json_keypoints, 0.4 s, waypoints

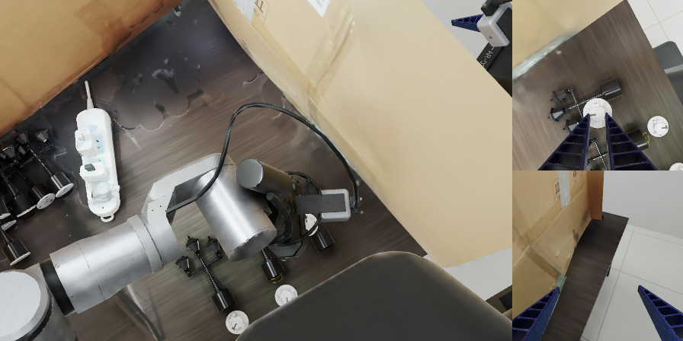R 349 -407 234, 76 33 -56, 41 -91 1, 103. L 238 -127 77, -18 -41 -89, -91 42 -1, 21. Camera 158 9 1013, 20 -12 -97, -49 -87 0
{"right": {"points": [257.7, -447.4, 301.4, 323.3, -351.1, 233.4, 374.2, -463.5, 235.3]}, "left": {"points": [259.2, -77.7, 184.6, 219.1, -118.4, 77.1, 256.1, -135.6, 77.6]}}

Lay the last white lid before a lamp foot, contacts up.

{"left": {"points": [199.9, -114.3, 153.2, 149.6, -133.4, 44.6, 170.8, -159.7, 44.6]}}
